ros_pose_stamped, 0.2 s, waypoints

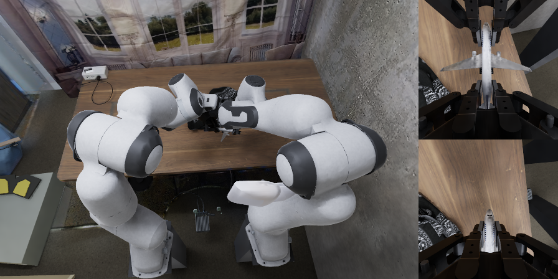R 404 -154 176, 4 13 -99, -97 25 0, 14. L 426 -70 174, -11 -45 -88, -97 25 0, 14. Camera -200 2 1129, 51 -3 -86, -8 -100 -1
right_pose: {position: {x: 0.4043, y: -0.1539, z: 0.1758}, orientation: {x: -0.613, y: 0.787, z: 0.041, w: 0.055}}
right_gripper: {position: 0.0142}
left_pose: {position: {x: 0.4256, y: -0.0699, z: 0.1738}, orientation: {x: 0.596, y: -0.766, z: 0.148, w: 0.189}}
left_gripper: {position: 0.0139}

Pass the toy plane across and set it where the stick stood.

right_pose: {position: {x: 0.4050, y: -0.1546, z: 0.1745}, orientation: {x: -0.612, y: 0.788, z: 0.040, w: 0.054}}
right_gripper: {position: 0.0000}
left_pose: {position: {x: 0.4266, y: -0.0697, z: 0.1749}, orientation: {x: 0.598, y: -0.766, z: 0.147, w: 0.186}}
left_gripper: {position: 0.0003}
